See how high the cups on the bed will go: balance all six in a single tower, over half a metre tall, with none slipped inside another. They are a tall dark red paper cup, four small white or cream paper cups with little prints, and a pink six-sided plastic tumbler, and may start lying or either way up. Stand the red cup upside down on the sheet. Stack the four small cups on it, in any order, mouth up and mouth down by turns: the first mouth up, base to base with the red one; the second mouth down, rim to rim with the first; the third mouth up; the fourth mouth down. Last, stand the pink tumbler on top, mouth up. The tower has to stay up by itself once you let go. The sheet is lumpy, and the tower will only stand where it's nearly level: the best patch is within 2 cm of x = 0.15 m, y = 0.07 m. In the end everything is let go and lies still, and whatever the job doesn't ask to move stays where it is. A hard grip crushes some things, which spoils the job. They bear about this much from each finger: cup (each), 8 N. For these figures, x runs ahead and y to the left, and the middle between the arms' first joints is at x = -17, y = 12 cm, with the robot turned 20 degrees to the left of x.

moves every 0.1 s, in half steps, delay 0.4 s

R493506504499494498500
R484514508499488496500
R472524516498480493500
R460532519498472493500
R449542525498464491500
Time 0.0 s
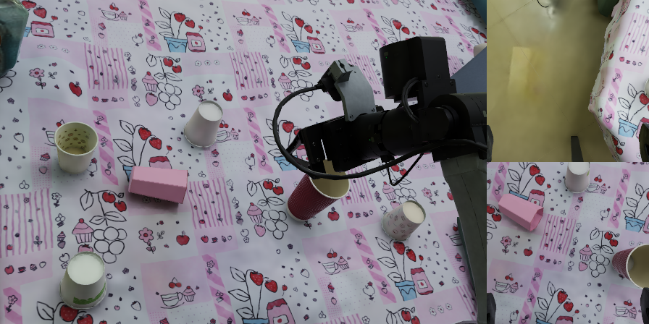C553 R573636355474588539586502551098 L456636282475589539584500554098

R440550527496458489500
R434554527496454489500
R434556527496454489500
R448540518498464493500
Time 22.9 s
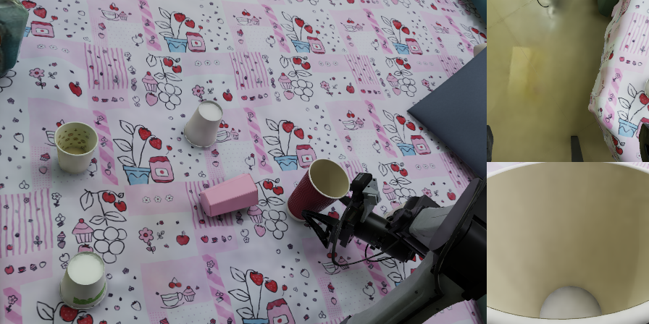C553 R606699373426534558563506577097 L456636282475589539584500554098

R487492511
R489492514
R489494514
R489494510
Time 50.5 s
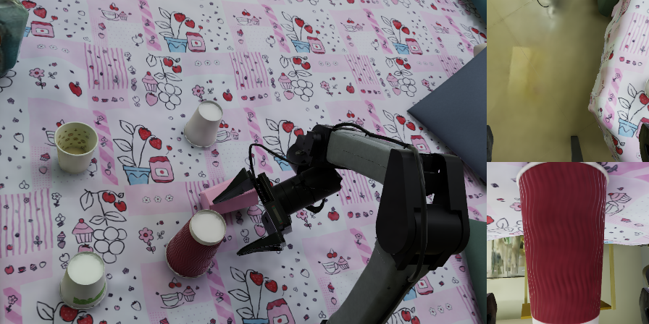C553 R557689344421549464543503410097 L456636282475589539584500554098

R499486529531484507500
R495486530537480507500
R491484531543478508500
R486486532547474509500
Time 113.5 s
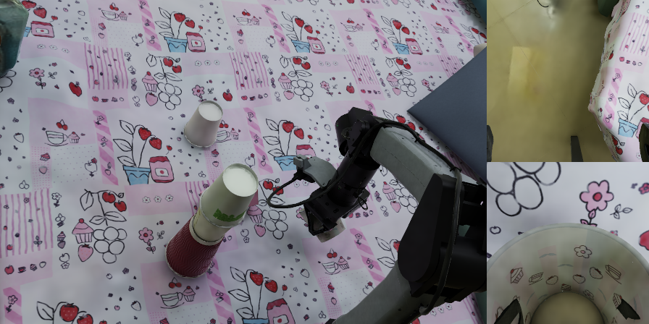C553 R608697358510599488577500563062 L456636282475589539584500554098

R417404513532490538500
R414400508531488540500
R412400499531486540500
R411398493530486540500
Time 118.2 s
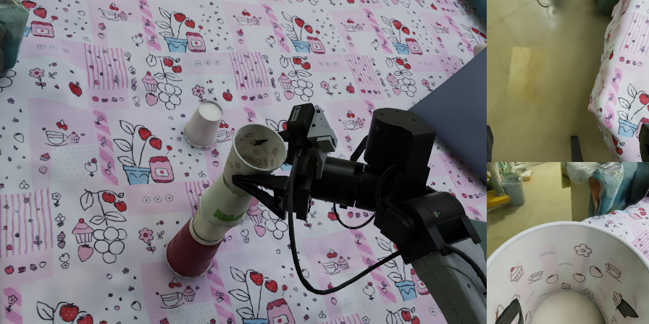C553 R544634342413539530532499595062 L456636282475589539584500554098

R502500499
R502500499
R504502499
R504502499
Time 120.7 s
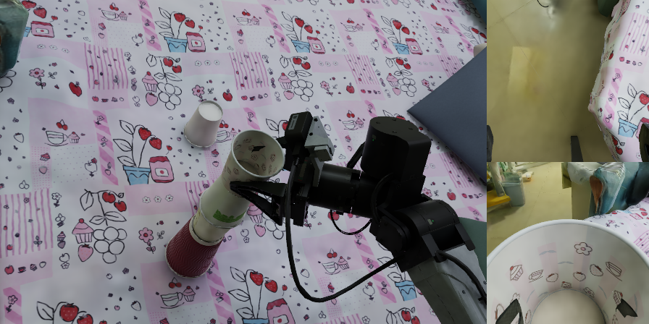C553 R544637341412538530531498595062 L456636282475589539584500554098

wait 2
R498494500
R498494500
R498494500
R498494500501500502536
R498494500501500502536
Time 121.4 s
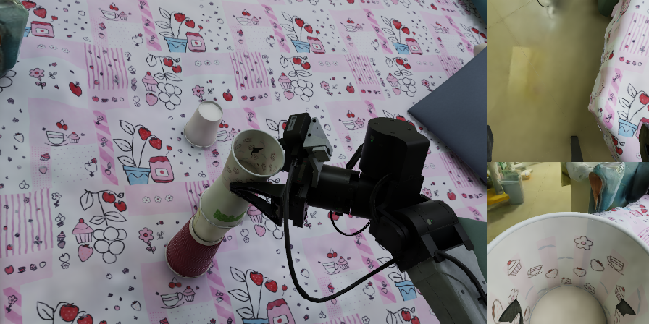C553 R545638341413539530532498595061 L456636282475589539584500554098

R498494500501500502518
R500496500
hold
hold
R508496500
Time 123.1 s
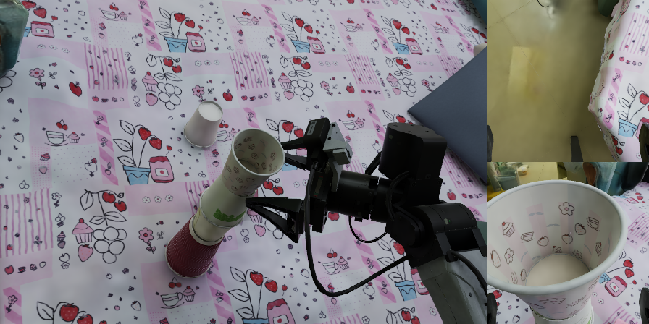C553 R553638340415542531535503594097 L456636282475589539584500554098

R529456499520490503500
R528474527520490501500
R527488550519490496500
R522506565517490496500
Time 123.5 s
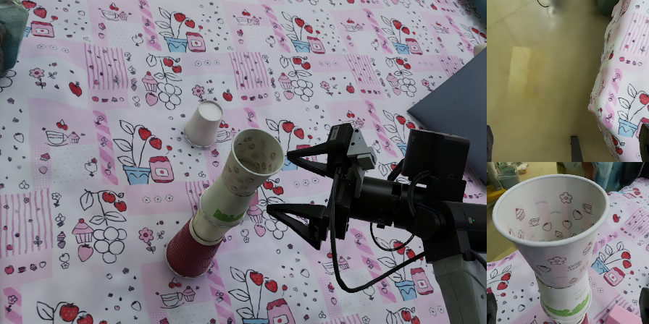C553 R559636337415543531536504593097 L456636282475589539584500554098

R518516570515490495500
R515518565515492495500
R512522562515492497500
R510528562513494499500
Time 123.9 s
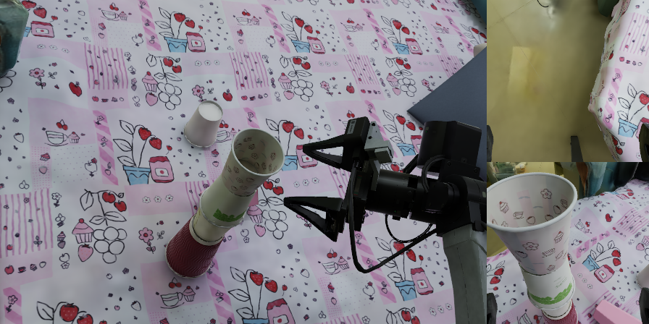C553 R565637344415544530534502594097 L456636282475589539584500554098

R510538562508494500500
R507550557502494500500
R505562555500494502500
R504566552499494504500
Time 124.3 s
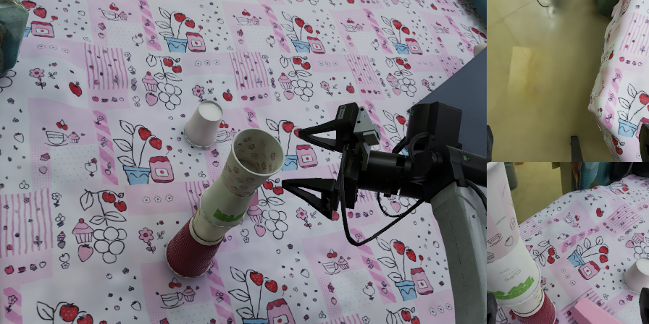C553 R567642354416545529532498595097 L456636282475589539584500554098

R502568550499494506500
R501566549498494508500
R499564549496494509500
R496564550496496509500
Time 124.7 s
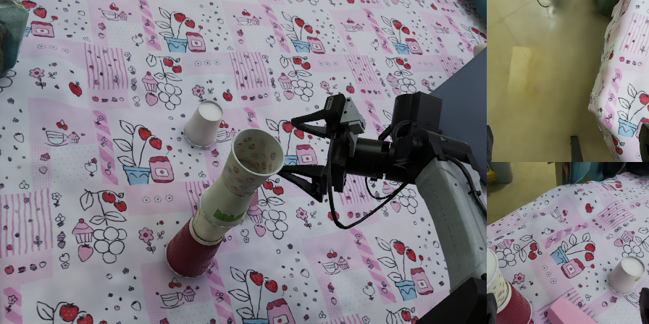C553 R568651364416545529530495595097 L456636282475589539584500554098

R494562550496496509500
R493562548493498511500
R492564550491498510500
R490564549491500512500
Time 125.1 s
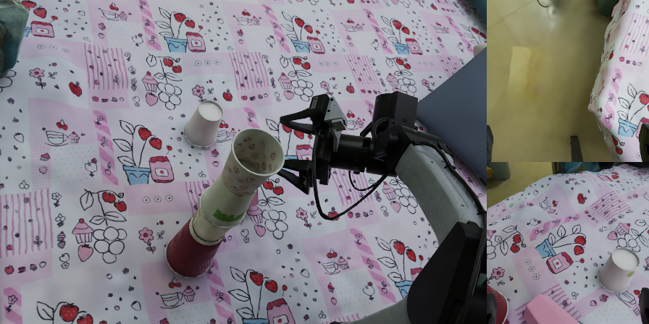C553 R569662375415544528528495596097 L456636282475589539584500554098

R490562551491500510500
R488560549491500512500
R487558553491500510500
R487550553493500511500
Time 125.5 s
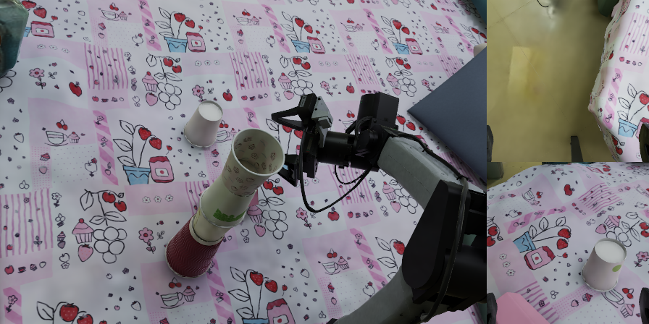C553 R569673385414543529529494595097 L456636282475589539584500554098

R487524538496498509500
R488518532496498509500
R488514534500498508500
R489520536500498508500
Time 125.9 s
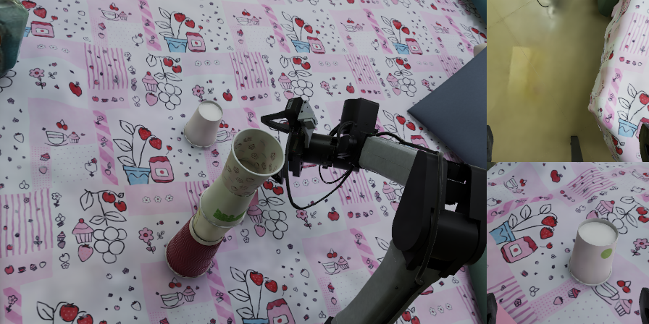C553 R569686393414541530531497595097 L456636282475589539584500554098

R489520528496498507500
R489512522498498508500
R489506520501498506500
R489504520501496506500
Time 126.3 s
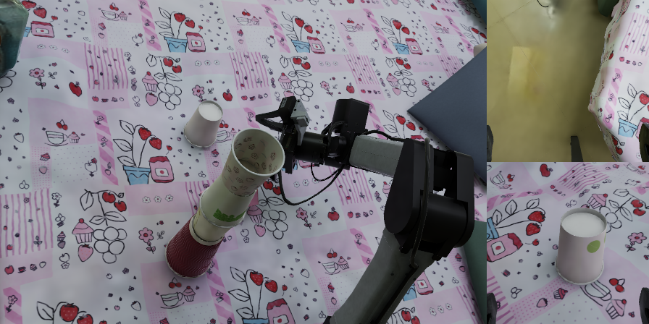C553 R569692398413540530533499595097 L456636282475589539584500554098

R490508518499496506500
R489508520501496506500
R490506518501496506500
R490506518501496506500
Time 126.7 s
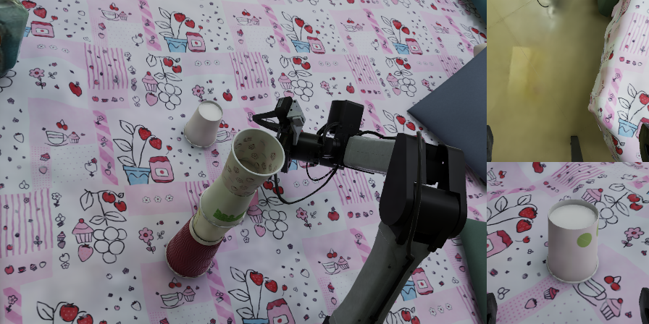C553 R568695401413539531534501594097 L456636282475589539584500554098

R490502514501496504500
R489498512501496504500
R489494510501496504500
R489494510501496504500
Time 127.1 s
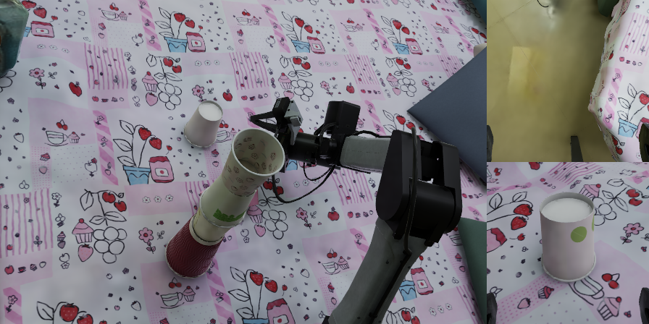C553 R568697402413539531534501594097 L456636282475589539584500554098

R491494510503496505500
R491494510503496505500
R492496506
R495496503
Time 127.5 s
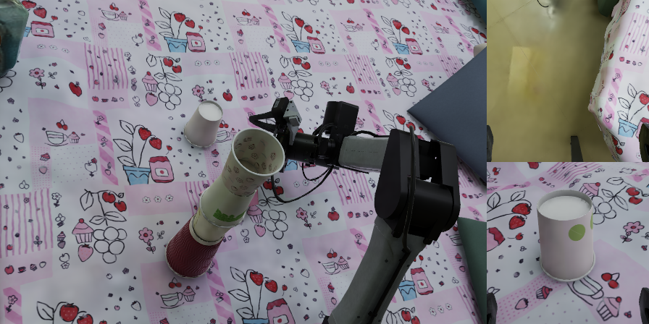C553 R568698403413539531534502594097 L456636282475589539584500554098

hold
hold
hold
hold
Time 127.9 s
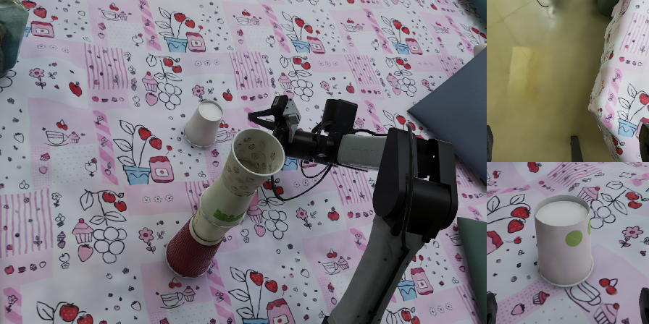C553 R567698404412537530533501594097 L456636282475589539584500554098

hold
R481506504500500498489
R462510505502500499489
R442518511500500500494
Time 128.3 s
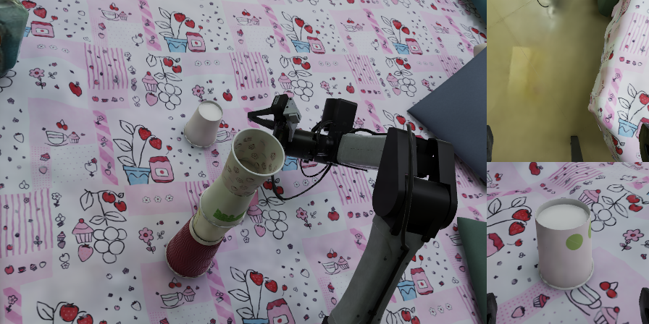C553 R567697404412536530533501595097 L456636282475589539584500554098

R438530510492502498500
R460536503486506499500
R471532508488508497500
R479524511493508496500
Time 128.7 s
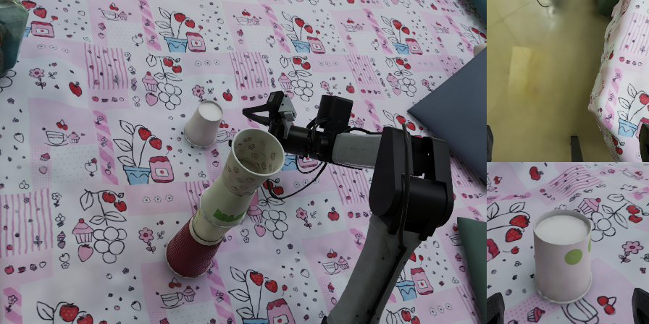C553 R562696406411534530531496595087 L456636282475589539584500554098

R484522508493508496500
R483520510495506497500
R486514515497506497500
R490512514497506495500
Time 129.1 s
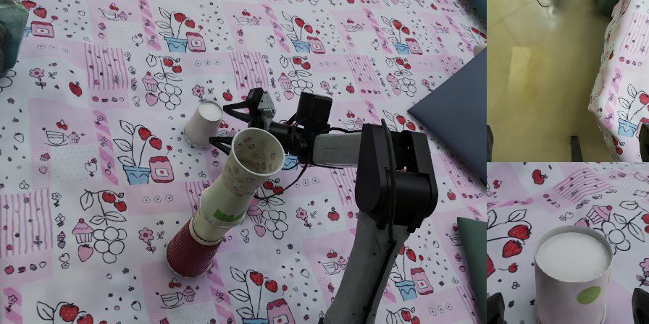C553 R554699407410533529529498596087 L456636282475589539584500554098

R491512512497506495500
R492510515499506496500
R492512515499506496500
R490512514499506496500
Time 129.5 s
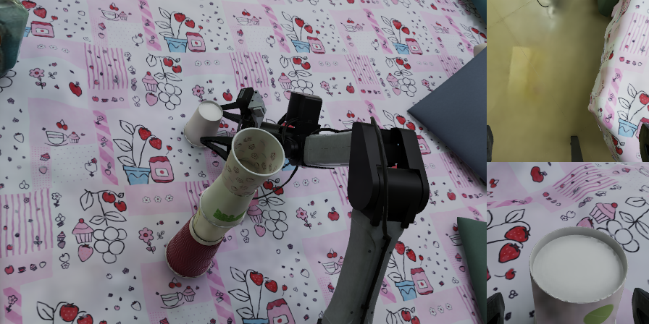C553 R550701408410534528530500595087 L456636282475589539584500554098

R490512514501506496500
R490510514501506496500
R497510512499506496500
R502506511499506496500
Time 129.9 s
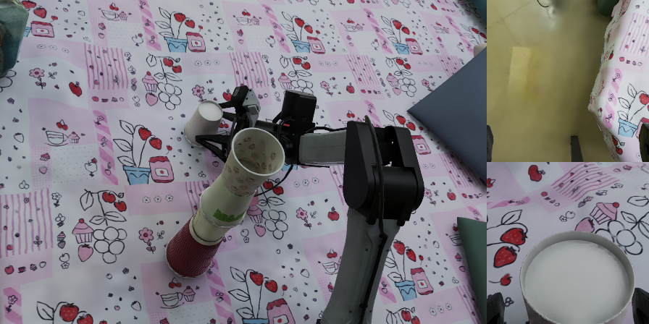C553 R548702409410535528530501595087 L456636282475589539584500554098

R504504509501504496500
R504504507
R505506505
R505508505
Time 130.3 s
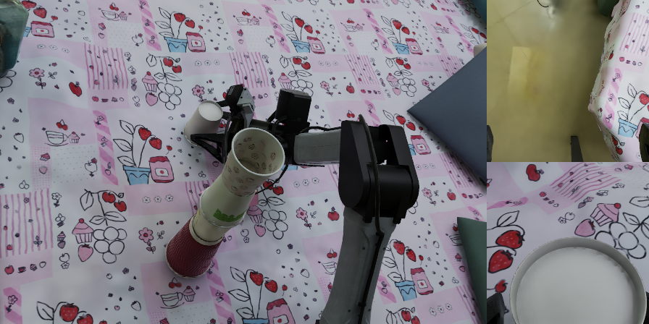C553 R546703410411535528530500595087 L456636282475589539584500554098

R505508503
R503506503
R504504501
hold
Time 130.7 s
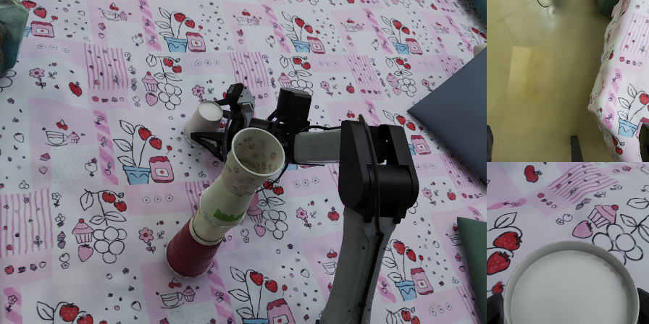C553 R546703410411535529531500595087 L456636282475589539584500554098

hold
hold
R502500500500500500473
R500500500500500500473
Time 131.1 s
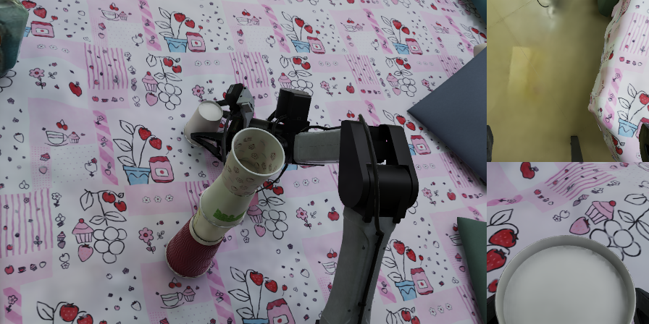C553 R547704411412536530532500595087 L456636282475589539584500554098

R500500500500500500487
hold
hold
hold
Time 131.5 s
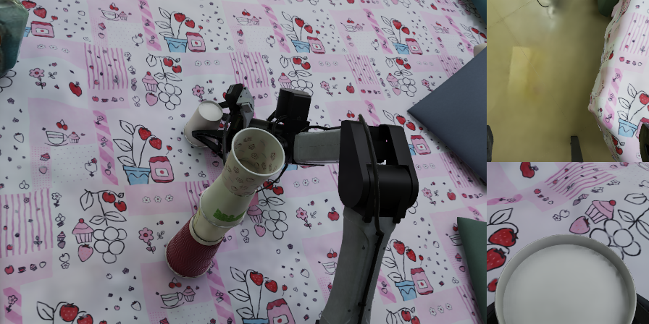C553 R547704411412536530532500595067 L456636282475589539584500554098

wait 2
R500484500
R500468500
R500444500
R500422500
R501412506508502502500
R500408510514500503500
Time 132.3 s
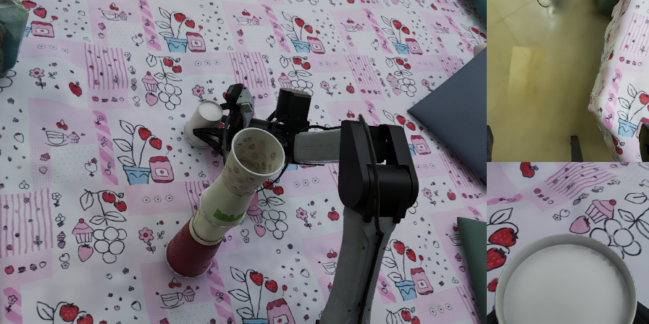C553 R547704411412536530532500595061 L456636282475589539584500554098

R500426510512500503500
R499444506510500502500
R499456504508500502500
R499456504508500502500
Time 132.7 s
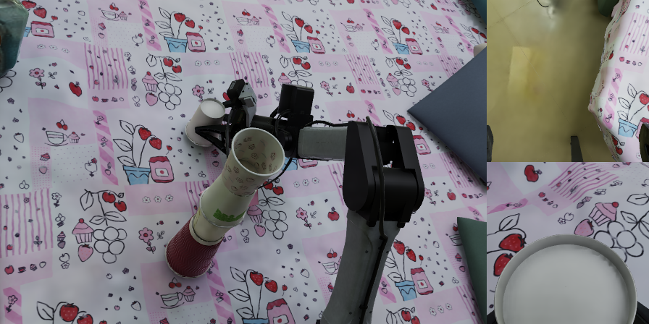C553 R547700410412538528532504595061 L456636282475589539584500554098

R499456504508500502500
R499456506510500502500
R499460506510500502500
R499476504
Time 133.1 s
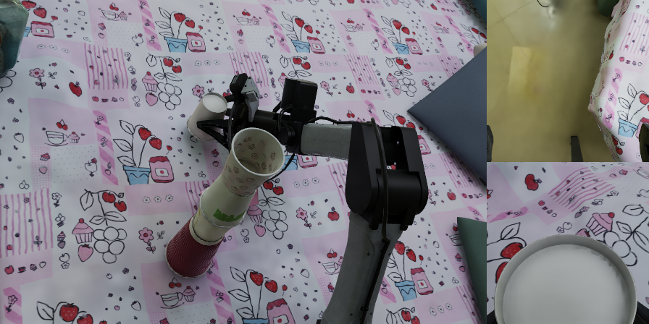C553 R547697410412538528532503595061 L456636282475589539584500554098

R500490502
hold
hold
R496478499498500501500
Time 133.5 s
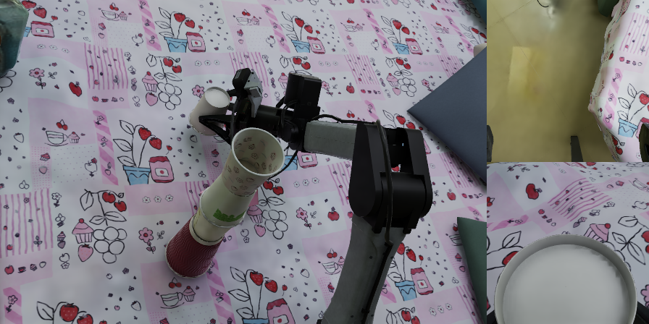C553 R547692411412537530532500595061 L456636282475589539584500554098

R495460497498498501500
R490428491498496501500
R486406489500494502500
R484388480500492502500
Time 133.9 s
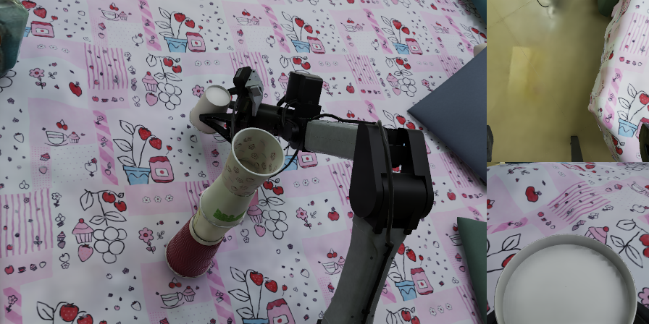C553 R547692411412536530532500595061 L456636282475589539584500554098

R482378473500490502500
R482372465501492502500
R483370459503492503500
R487374450501494502500
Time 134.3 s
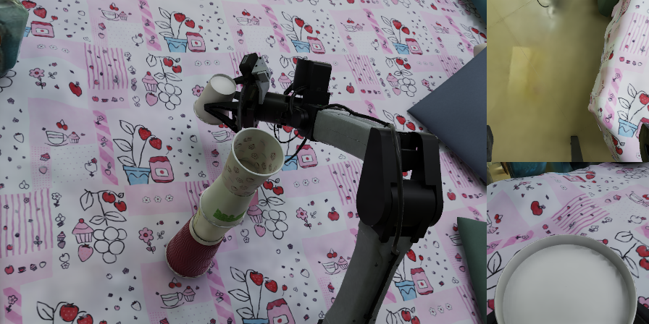C553 R546681410412537529532503595061 L456636282475589539584500554098

R492378447
R495384441502500500500
R498388438502502499500
R500394432501506496500
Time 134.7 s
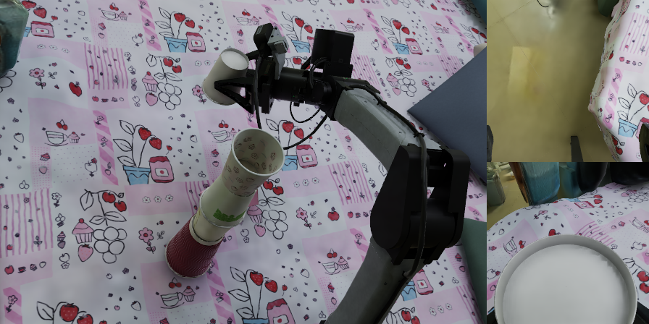C553 R545659404411538526530505595061 L456636282475589539584500554098

R504398431503510495500
R507406426503514495500
R508414422501518494500
R506426415501520494500
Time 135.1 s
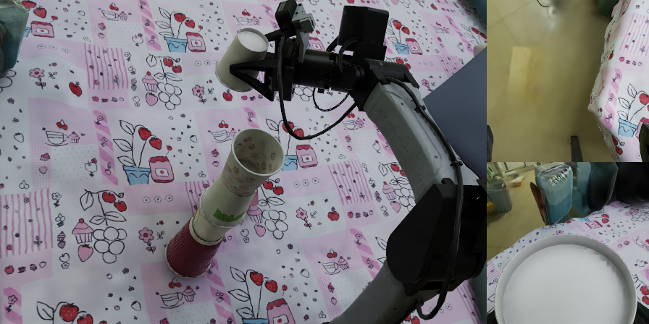C553 R545638394411537527530503595061 L456636282475589539584500554098

R503434410499520494500
R499458418497518495500
R498478430495516497500
R496496439490514498500
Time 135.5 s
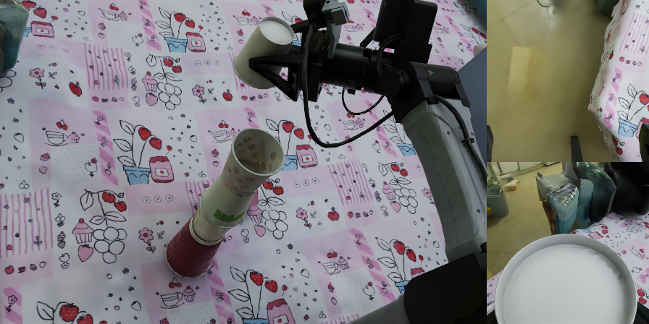C553 R546619379413537533535499594061 L456636282475589539584500554098

R497522468485512494500
R497536468482510496500
R494544466482508496500
R494542455484506496500
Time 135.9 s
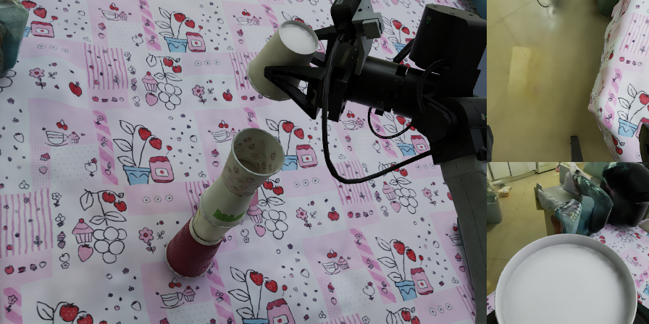C553 R546605362415533541541492591061 L456636282475589539584500554098

R497534470487506495500
R496542481485506494500
R494554490483506494500
R494558490483504494500
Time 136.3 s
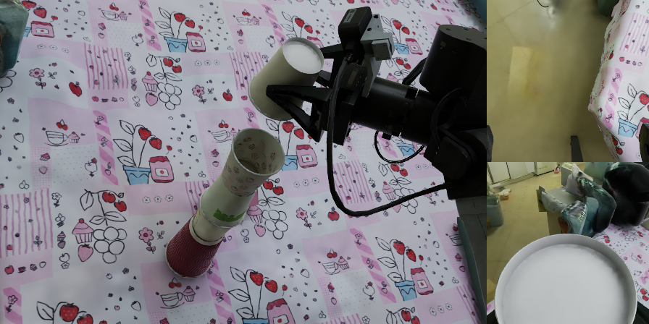C553 R545603352415533542543494590061 L456636282475589539584500554098

R496552493487504495500
R495546497489504495500
R493546502489504493500
R492550508489504493500
